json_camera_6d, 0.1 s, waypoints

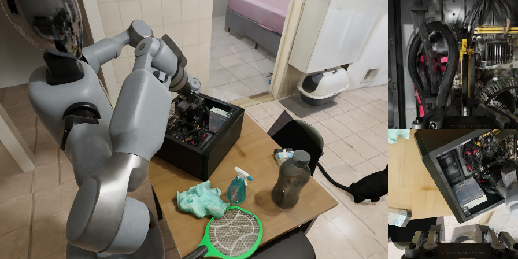R 6 -99 834, 32 21 93, -58 -73 36, 47. L -17 13 1383, 1 74 67, -84 -36 41, 10. Camera 973, 0 -75 -66
{"right": {"position": [0.006, -0.099, 0.834], "rotation": [-0.754, 0.647, 0.113, -0.575, -0.734, 0.361], "gripper": 0.047}, "left": {"position": [-0.017, 0.013, 1.383], "rotation": [-0.548, 0.564, -0.618, -0.836, -0.360, 0.413], "gripper": 0.010}}

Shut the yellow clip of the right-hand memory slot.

{"right": {"position": [0.006, -0.098, 0.834], "rotation": [-0.753, 0.646, 0.122, -0.572, -0.735, 0.363], "gripper": 0.047}, "left": {"position": [-0.016, -0.012, 1.367], "rotation": [-0.547, 0.569, -0.614, -0.837, -0.360, 0.412], "gripper": 0.008}}
